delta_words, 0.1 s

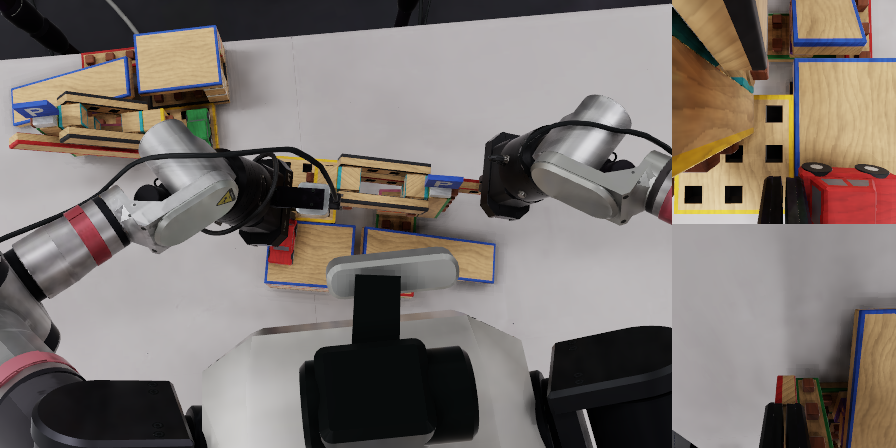R 221 1119 235, -26 97 3, -12 0 -99, 0. L -73 1101 191, 41 91 -3, -7 0 -100, 0. Camera 1224, 0 99 15, 100 0 0

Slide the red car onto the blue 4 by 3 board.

R right 0 tipaway 0 L left 1 down 1 near 4 tipaway 0
